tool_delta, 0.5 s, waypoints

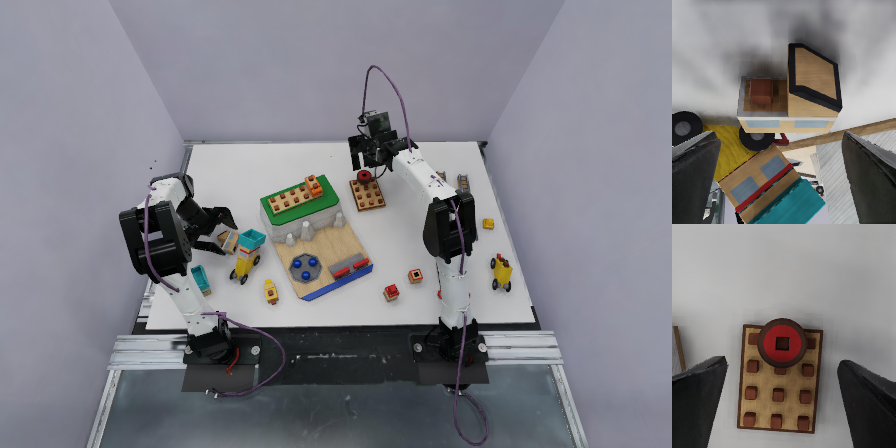R 111 813 723, -20 70 69, 96 0 28, 76. L -324 904 482, 26 96 -9, 25 2 97, 88. Camera 950, 1 86 51, 100 -1 0

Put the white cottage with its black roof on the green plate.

R500500500500500500499 L504506527498501500501
